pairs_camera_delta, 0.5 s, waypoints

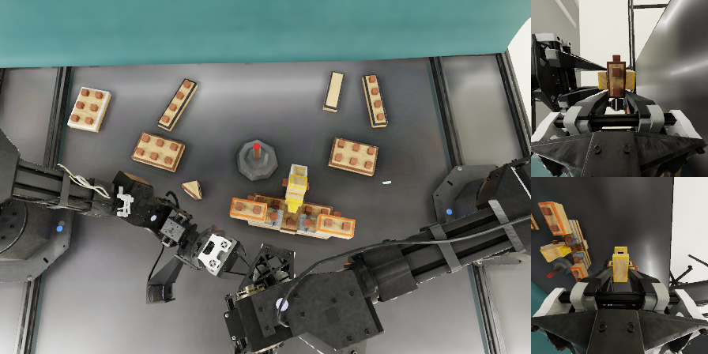R -2 187 510, 3 28 96, -26 93 -26, 30. L -7 163 552, 86 49 -15, 1 28 96, 31. Camera 704, 1 -29 -96

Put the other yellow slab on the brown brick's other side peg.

R: position x=+4 y=+7 z=+13 rotation rx=+1.3 ry=-0.1 rz=-0.5 grip=-30 | L: position x=+1 y=-9 z=-8 rotation rx=-2.3 ry=+0.3 rz=-1.5 grip=-31
